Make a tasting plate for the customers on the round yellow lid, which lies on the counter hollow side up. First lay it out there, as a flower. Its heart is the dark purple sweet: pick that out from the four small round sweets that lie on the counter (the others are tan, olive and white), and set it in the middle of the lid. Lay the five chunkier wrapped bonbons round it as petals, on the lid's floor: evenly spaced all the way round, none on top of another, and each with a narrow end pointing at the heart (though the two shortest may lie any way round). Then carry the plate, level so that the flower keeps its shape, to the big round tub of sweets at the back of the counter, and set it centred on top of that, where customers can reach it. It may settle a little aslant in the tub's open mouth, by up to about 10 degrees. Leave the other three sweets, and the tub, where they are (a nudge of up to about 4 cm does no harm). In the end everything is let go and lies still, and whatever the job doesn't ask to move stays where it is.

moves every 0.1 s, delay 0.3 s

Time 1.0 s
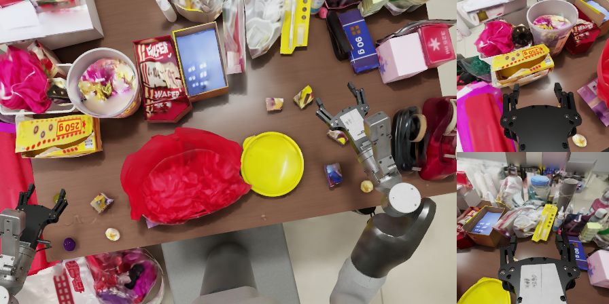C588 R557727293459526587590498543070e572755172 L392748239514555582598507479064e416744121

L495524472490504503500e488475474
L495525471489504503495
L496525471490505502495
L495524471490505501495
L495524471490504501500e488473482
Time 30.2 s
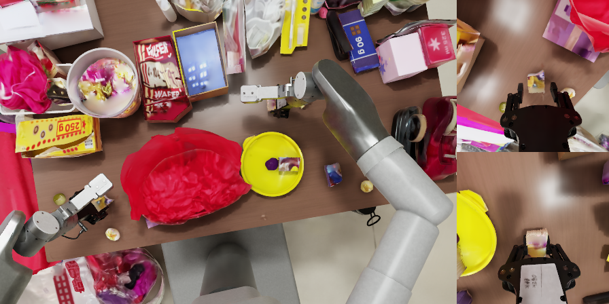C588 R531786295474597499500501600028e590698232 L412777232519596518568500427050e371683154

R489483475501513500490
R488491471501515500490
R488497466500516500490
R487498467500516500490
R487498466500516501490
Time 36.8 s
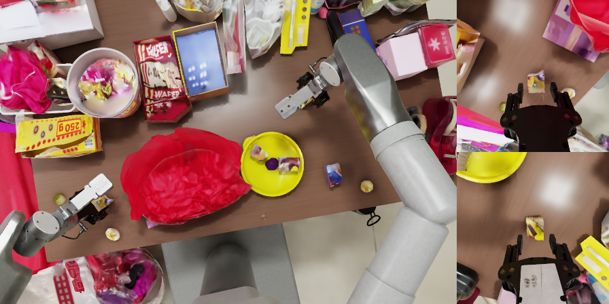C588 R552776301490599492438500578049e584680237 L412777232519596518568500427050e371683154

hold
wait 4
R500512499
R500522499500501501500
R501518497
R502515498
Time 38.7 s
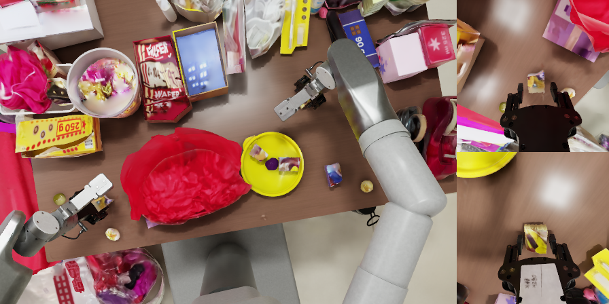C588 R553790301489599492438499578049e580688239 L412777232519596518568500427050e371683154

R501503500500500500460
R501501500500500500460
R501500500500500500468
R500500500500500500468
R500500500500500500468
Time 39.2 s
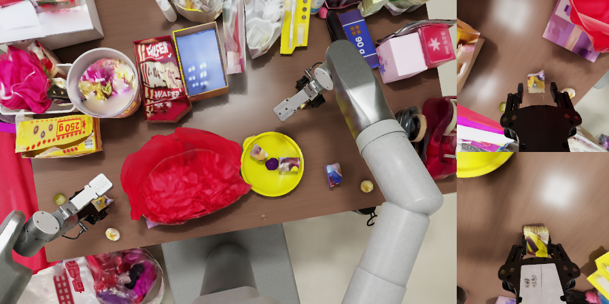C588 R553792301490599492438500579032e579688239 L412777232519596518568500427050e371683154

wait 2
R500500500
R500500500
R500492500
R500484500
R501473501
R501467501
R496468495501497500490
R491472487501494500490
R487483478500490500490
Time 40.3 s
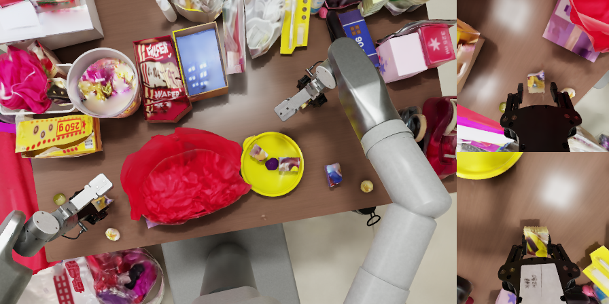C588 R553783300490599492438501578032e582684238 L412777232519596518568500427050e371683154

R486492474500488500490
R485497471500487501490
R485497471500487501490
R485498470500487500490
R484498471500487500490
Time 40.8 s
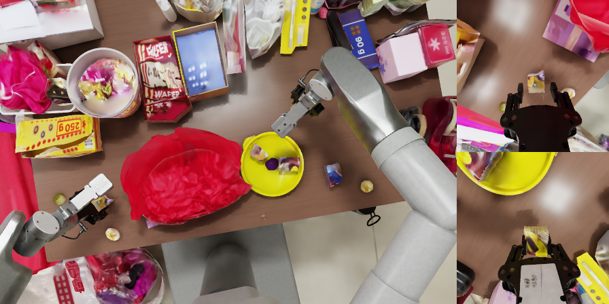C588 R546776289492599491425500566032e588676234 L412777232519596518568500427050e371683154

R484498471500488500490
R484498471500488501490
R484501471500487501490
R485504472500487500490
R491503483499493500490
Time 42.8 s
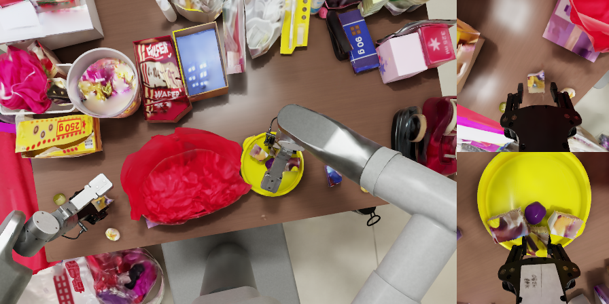C588 R533789265495599488406499533032e590680234 L412777232519596518568500427050e371683154

R500500501500500500507
hold
hold
hold
hold
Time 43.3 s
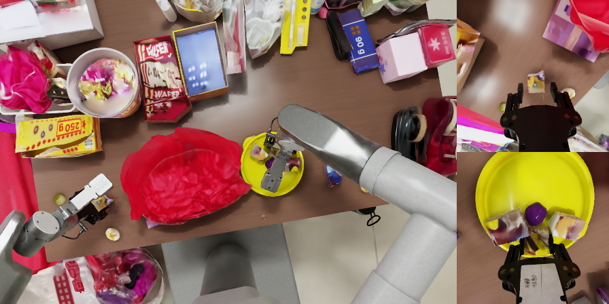C588 R533789265495599488406499534040e590680233 L412777232519596518568500427050e371683154

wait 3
R500492500
R500484500
R500473502
R500468501
R507470498502496501500
R516474494502493501500
R525486490503491500500
R529496488504489500500
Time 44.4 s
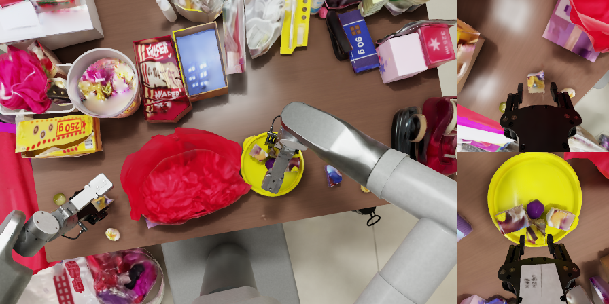C588 R534777265496599488405499531040e594676230 L412777232519596518568500427050e371683154

R530501484502488501505
R530502485502488501505
R530503485502489501506
R529503485502489500500
R529502485503489500500
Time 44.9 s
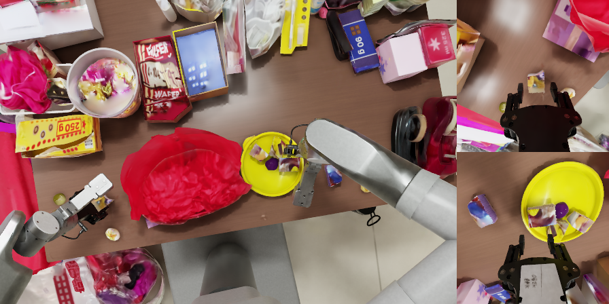C588 R549775259498600493401499510044e606675219 L412777232519596518568500427050e371683154

R526502485502490501500e522514468
R516502489501494501500
R513502492501495500500
R514501492501494500500
R513501492501495501500
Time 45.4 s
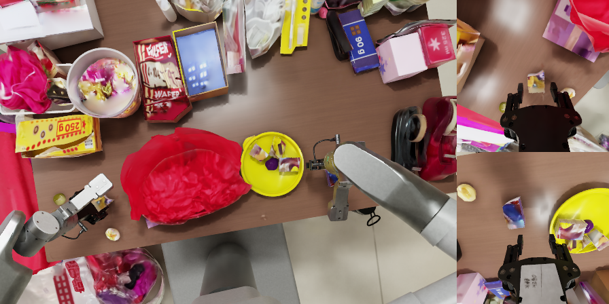C588 R562776253499600497400499492048e616679206 L412777232519596518568500427050e371683154

R510501493501496501500
R508501495500497500500
R506501496500497500505
R506500496500497500505
R506500495
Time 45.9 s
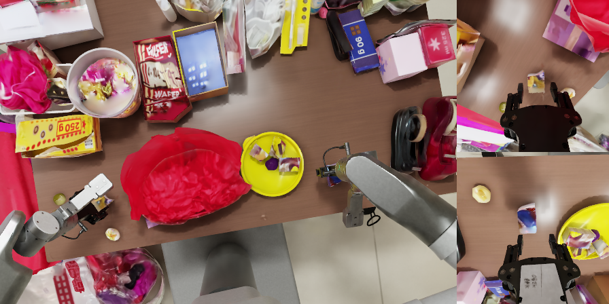C588 R568776250500600499401499483048e619682199 L412777232519596518568500427050e371683154

R505500496501498500500
R505501496
R503501497500498501500
R502500498
hold
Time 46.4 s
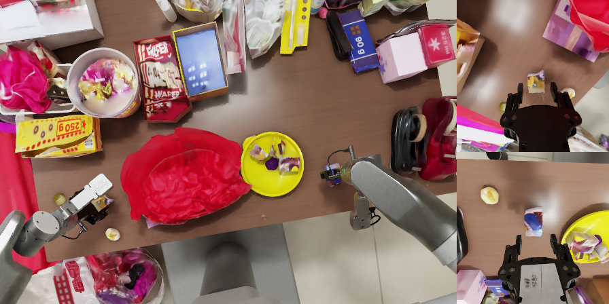C588 R571777249500600500402500479052e621683196 L412777232519596518568500427050e371683154

hold
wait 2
R501512497500501500500 L499512499500499500500
R502521496500502500500 L498521497
R503519494 L499518495
R502515496 L500515497
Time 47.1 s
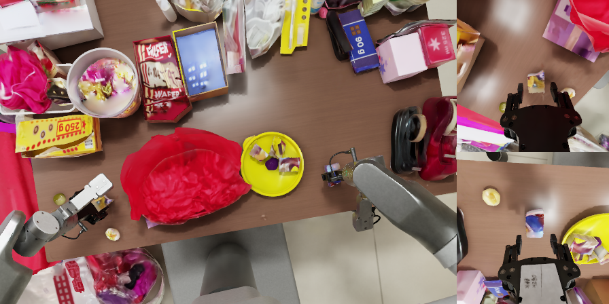C588 R571778248499600501402500478052e621683195 L412779233519596519569501427050e371683154

R500515498 L500515500
R500515498 L500515498
R500511499 L500511499
R500509499 L501509499
R500508499 L500507499
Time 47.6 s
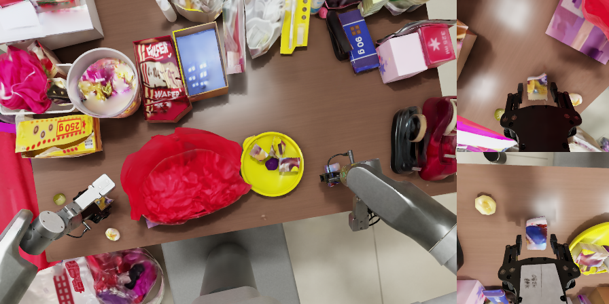C588 R572786247499600501402499479052e620684197 L412787231519596519569501427050e371684156

R501508499 L500507499
R500506499 L500506500
R500506499500501500493e500505501 L501506500500499500495
R500507499500500500493e500506501 L500507499500499500495
R501506499499500500495 L500505499
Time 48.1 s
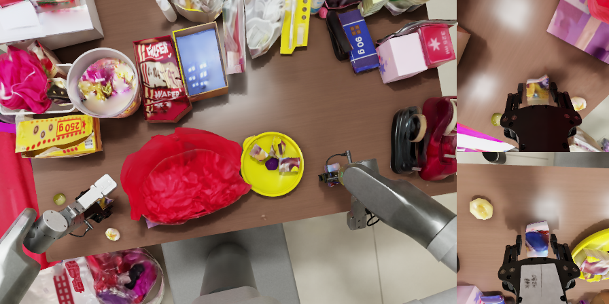C588 R572790247499600500402499479052e620684199 L412790231519596518569500427050e371685158

R500503499499501500460 L500503500499500500460
R499501500500500500460 L500501500500500500460
R500501500500500500467 L500500500500500500467
R499501499500500500467 L500500499500500500468
R499501499500500500467 L501500500500501500468
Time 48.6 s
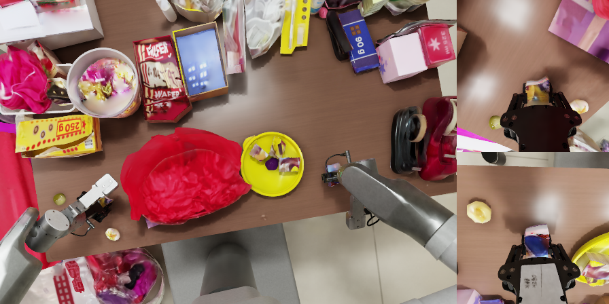C588 R572792247499600500402499480034e620685199 L412792231519596519570500428033e371685159

L500500500
L500500500
L500500500
hold
R499492499 L500492500
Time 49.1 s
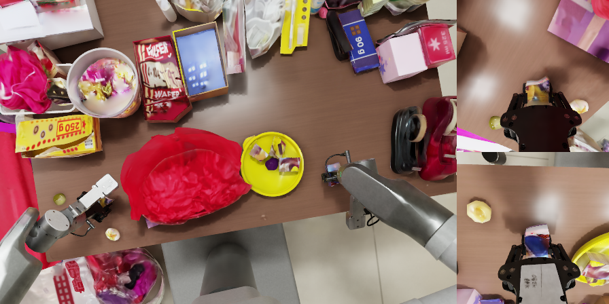C588 R572792247499600500402500480034e620685198 L412792231519596518569500428033e371685158

R499484499 L500484500
R500474502 L500473502
R499469502 L501467503
R491470502 L504465504
R484472501 L508465505
R475482500501498500490 L513467506501501500490
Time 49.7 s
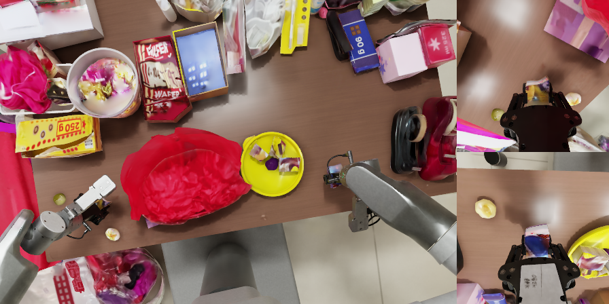C588 R572783246500600499402500480034e620684197 L412783230519597517569499428033e371684156

R469491500501497500490 L518469506501502500490
R466496497501496500490 L521471506
R467498497501497500490 L522472506501503500490
R467499496500497500490 L522473507501503500490
R467499497500497500490 L524474506501503500490
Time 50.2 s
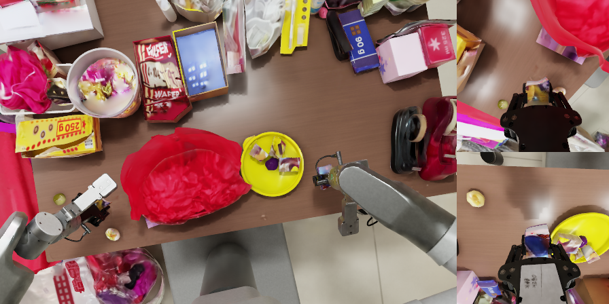C588 R560775246500600500402500478034e618682201 L419768232519597517568499427033e371681155

R467498497500497500490 L525476507502503500490
R467499496500497499490 L527479507
R467502496500497499490 L529483507
R467505496500496500490 L531486507500502501490
R478516497 L532489507
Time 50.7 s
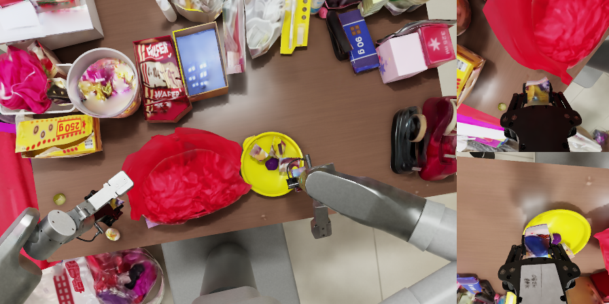C588 R543774244500600500403500475034e610680214 L431756234520596517566499425033e372678162

R488524498 L529491508
R496519498 L518494505
R499514498 L515496504
R500512500 L515497505e508483513
R501511499 L515497505e509479513
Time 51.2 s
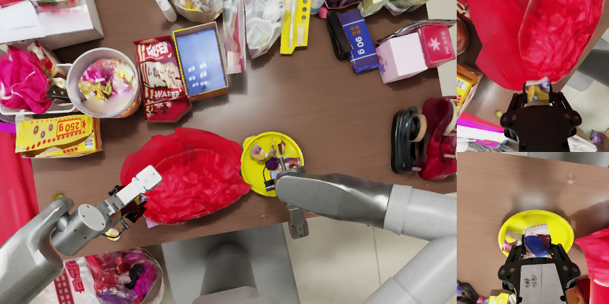C588 R533781243500600500404500472034e602681224 L445751236520597516565499424033e376674174

R500509499 L509497504
R500507499 L508498503
R500506500 L507499502
R500505500 L506499502e508481505
R500504500 L506499502e509477505
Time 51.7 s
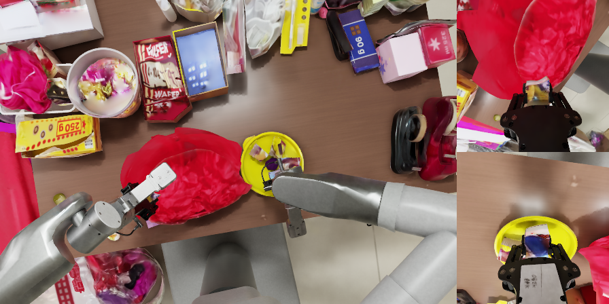C588 R533786243500600500404500472034e601684225 L452750238520597516565500424033e379667180

R501504500 L504499503
R501504500 L505499503
R500503500 L504499502
R500501500500500500514 L502499501e505488501
R500501500500500500509 Le504488499
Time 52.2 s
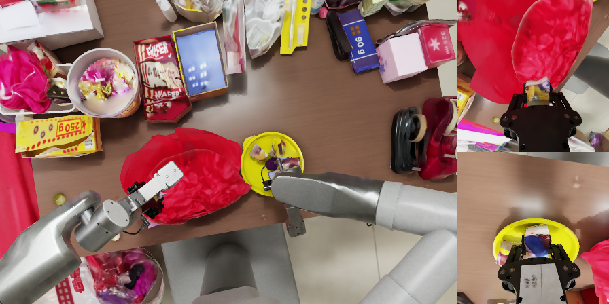C588 R533788243500600500404500472034e600684226 L455750238520597516565499424033e382662183

R500501500500500500506
hold
hold
hold
hold
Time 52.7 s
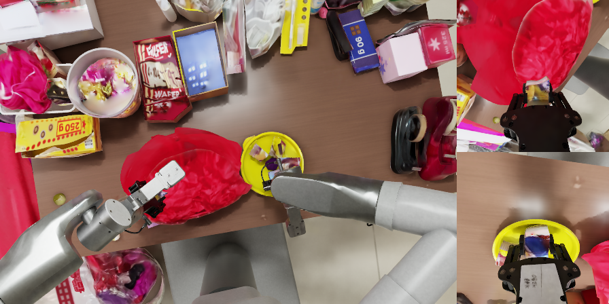C588 R533788243500600500404500472042e601684226 L456750239519597517565500424033e385659185

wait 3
R500492500 L509501502500501500490
R500484500 L518501503
R500473501 L526501506
R500467502 L532501507501502500490
R504467506501501501500 L534501507e528485526
R509468509502502501500 L534501506e530486525
R518477515502504500500 L532501508501502501490
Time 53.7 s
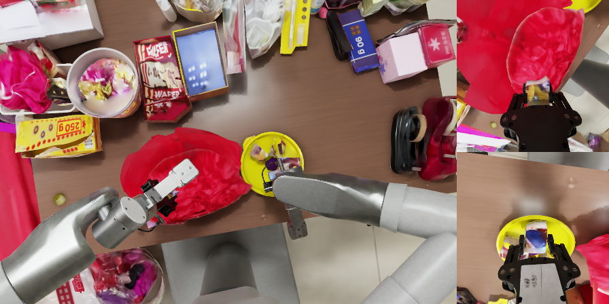C588 R533780242500600499404500472042e603681223 L466750240520597516564500423033e391656192

R523486519502506501500 L533502508
R527492520502507501500 L534504507500502501490
R528494519501507501500e513495483 L534505507
R528494519501507501500e511495484 L535506507501502500490
R529494521502507500500 L534507507
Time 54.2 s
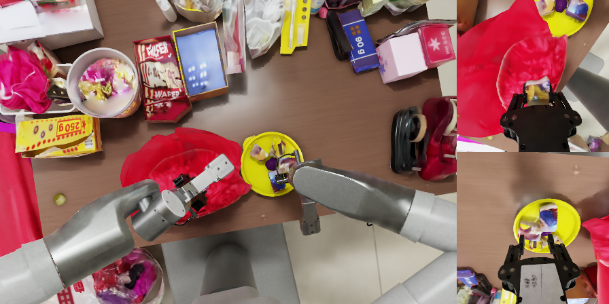C588 R542770249499600502402500479042e609678216 L483751243520597516562500421033e406652204

R529494520502507500500 L534509506500502500490
R528495519501507501500 L533511507e525518519
R528495520501507501500 L532514507e522524519
R528495520502507501500 L533516505499502499490
R528494519502507501500 L532517505
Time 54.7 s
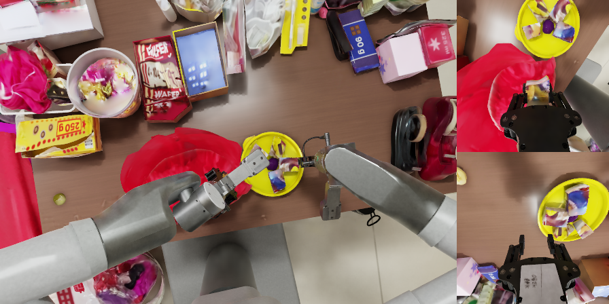C588 R556767259499600504400499490042e614677209 L500755247520597516560501420033e421655213

R528494519501507501500 L531517506500502500490
R528494520501507501500 L528521506e519535513
R528494520502507501500 L525525505e515543512
R528494519502507501500 L519531499
R528494519501507501500 L511533498499501499490
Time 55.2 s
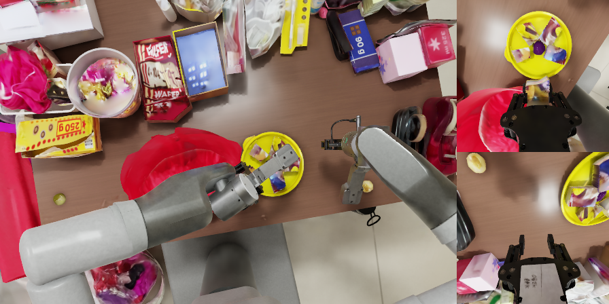C588 R570765268498600506400498502042e617678204 L516764250520597516557502418033e432666220

R517496512501504501500 L503521499e500527502
R510497507501503501500 L499519498e495528501
R508498506 L499521499
R509498506501502500500 L498522497
R505498504 L498513499
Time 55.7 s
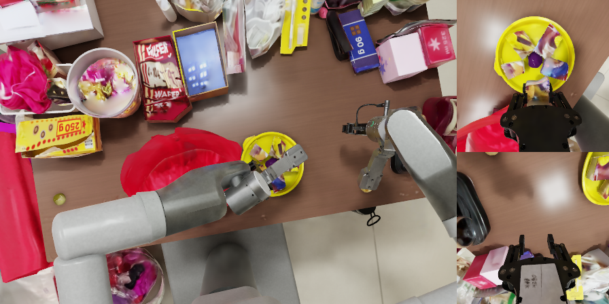C588 R581764275497600508401497511042e617679203 L521776250522596515556500417033e436682223

R502498501 L499510499e497517499
L499511501e497519499
L500512499
L500509500
L499507500
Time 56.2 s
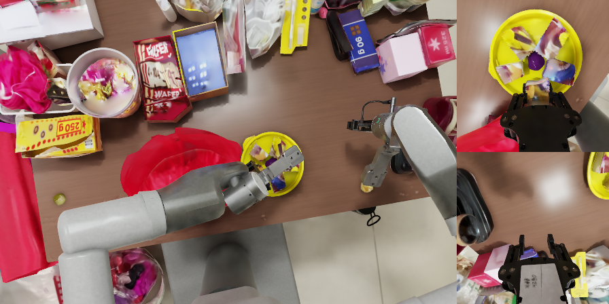C588 R583763277498600509401497513042e618679203 L520784249522596515556500417033e435689223

L499505500
L500506500e498512498
L500507501e498514498
L500507500
L499504501
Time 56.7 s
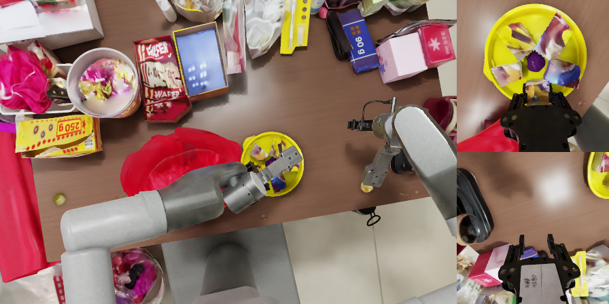C588 R583763277498600509401496513042e618679203 L520787249522596515556500417033e435693223

L499502501500500500514
L499501501500500500509
L499501500500499500506
hold
hold
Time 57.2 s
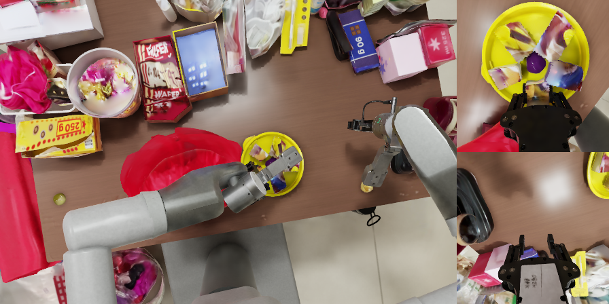C588 R583763277498600509401496513042e618679203 L520789249522596515556500417041e435696222

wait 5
L500491500
L500483500
L501473502
L500467502501501500500
L500466499503507501500
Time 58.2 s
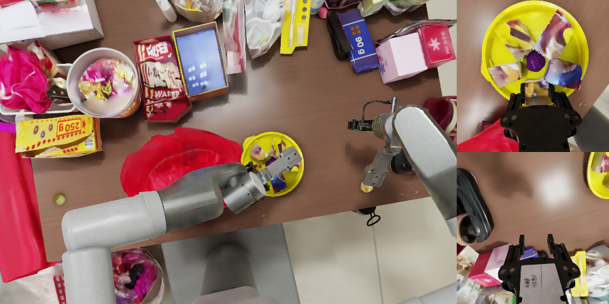C588 R583763277498600509401496513042e618679203 L520786249522597514557499418041e434694222

L499468496505511502500
L500477491506514502492
L499486490507517502492
L499492487507517502491
L499494488507517502494e499480499
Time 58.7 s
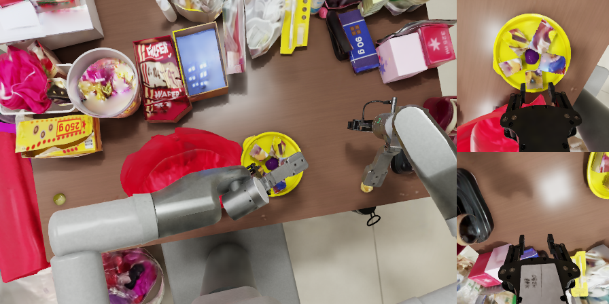C588 R583763277498600509401496513042e618679203 L520771247522596517545506411039e432685223

L498497487507517503494e502477499
L496500489508517504500
L498503487507517504500
L498505487506517504500
L498507487506517504500
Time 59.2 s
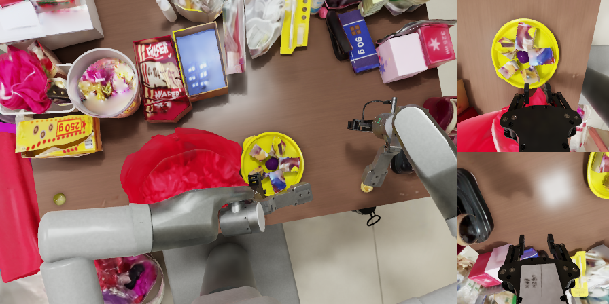C588 R583763277498600509401496513042e618679203 L519769241524594523515520403028e431678222

L497508488507516505500
L497505492504509503500
L498505493503507502500
L498505495504509503500
L498506493503509503500
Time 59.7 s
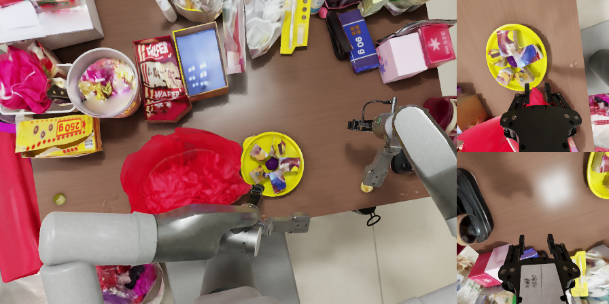C588 R583763277498600509401496513042e618679203 L519772235525593526488530405027e433674222

L498505495503507502500
L498503496502504502500
L499503496502504502500
L499504496503506502500e501504501
L499505496502506502500e500505501
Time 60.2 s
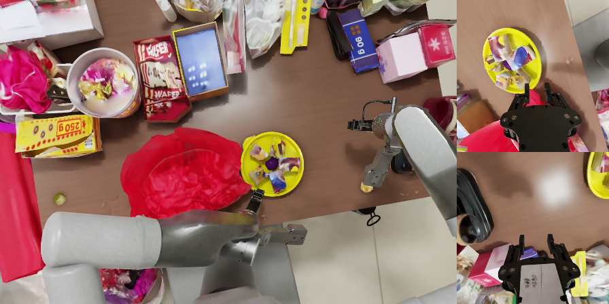C588 R583763277498600509401496513042e618679203 L519774233526592528475535409027e435672222

L499504496
L499501499
hold
hold
L501506501
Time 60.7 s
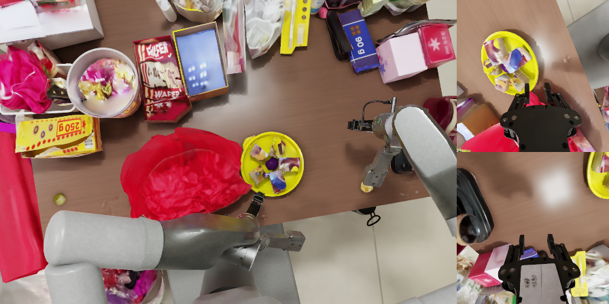C588 R583763277498600509401496513042e618679203 L518775232526592529469537412027e436673222

L503512503
L505519505
L506522506e504525503
L503514504e500522502
L503513502
L505512505
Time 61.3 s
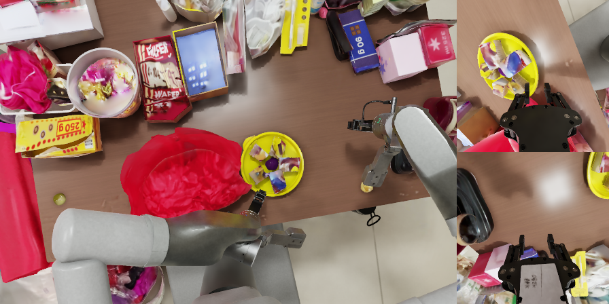C588 R583763277498600509401496513042e618679203 L520781234526592530468537413027e438677223

L503513504500499500500
L502510503e500516500
L502508503e498516500
L503507501
L502505502
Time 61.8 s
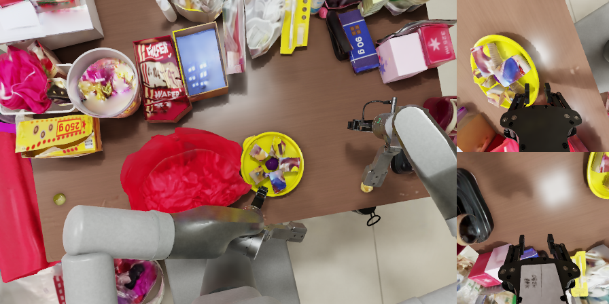C588 R583763277498600509401496513042e618679203 L522787235525592530468537413027e439684224

L501504502500500500488
L501504502500500500488
L501504502500500500487e497511499
L501505501500500500493e496513499
L501504500499499500494
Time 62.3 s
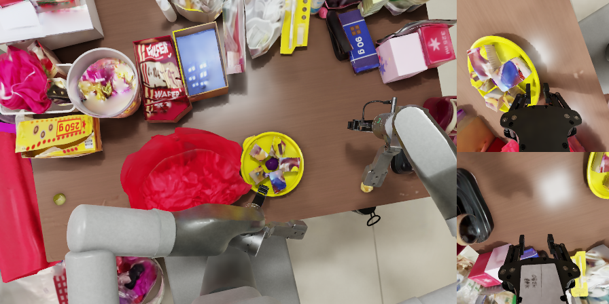C588 R583763277498600509401496513042e618679203 L523790236526592529469537412017e439688224

hold
L501500501501500500491
L501499501501500499493
L501499501500500499495
hold
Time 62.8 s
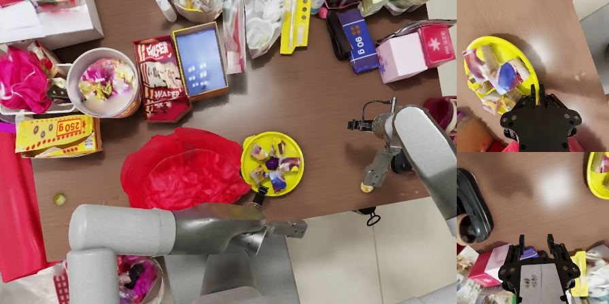C588 R583763277498600509401496513042e618679203 L523791236525592529469536412006e438691223

hold
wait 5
L502496502
L504491504
L508490508
L511491511
